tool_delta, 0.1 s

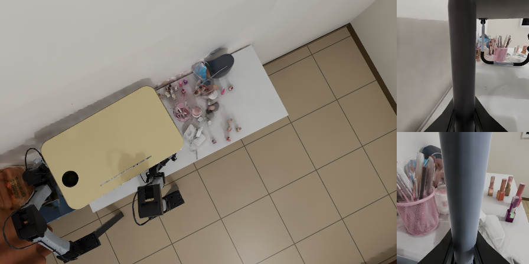R -87 1355 69, 69 10 72, 72 -1 -69, 15. L -654 1329 32, 72 -4 69, 69 -2 -72, 15. Camera 1466, 1 100 9, 100 -1 0

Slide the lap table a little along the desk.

R500495499503501504485 L501484485507501502485
